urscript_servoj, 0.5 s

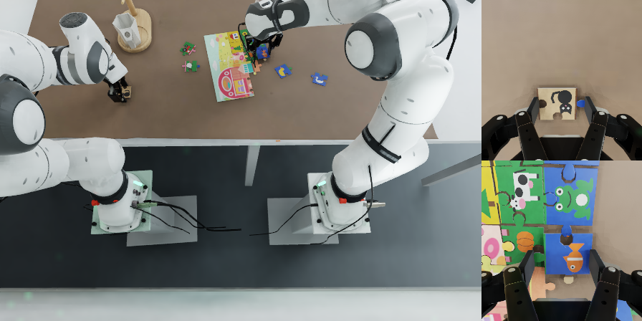R joints 17 17 11 -117 -3 134 18, 517 -123 16, -1 2 -100, 21 -98 -2, 61. L joints 2 -24 -8 -166 -5 143 89, 338 398 8, 0 0 -100, -100 -5 0, 67. Camera -250 -27 913, 33 -1 -94, 0 -100 1
servoj([0.2941, 0.2986, 0.1888, -2.0435, -0.0580, 2.3301, 0.3185]) # right
rq_move(77) # right
servoj([0.0305, -0.4191, -0.1479, -2.8964, -0.0928, 2.4988, 1.5537]) # left
rq_move(61) # left

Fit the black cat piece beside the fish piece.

servoj([0.3140, 0.3077, 0.1770, -2.0448, -0.1009, 2.3469, 0.3652]) # right
rq_move(106) # right
servoj([0.0305, -0.4191, -0.1480, -2.8954, -0.0928, 2.4988, 1.5536]) # left
rq_move(85) # left
